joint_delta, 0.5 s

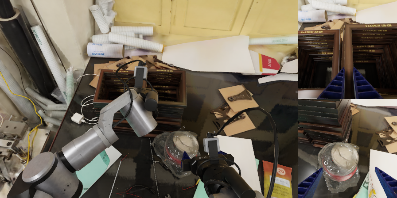R joints -11 -7 -7 -138 -15 87 -93, 439 -216 196, 80 14 -59, 15 -99 -3, 103. L joints -83 17 -46 -56 23 67 36, 659 -9 253, 79 -5 -61, -6 -100 0, 17. Camera 117 -40 957, 58 1 -81, 2 -100 0

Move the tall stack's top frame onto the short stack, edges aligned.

L481511511488517524512486
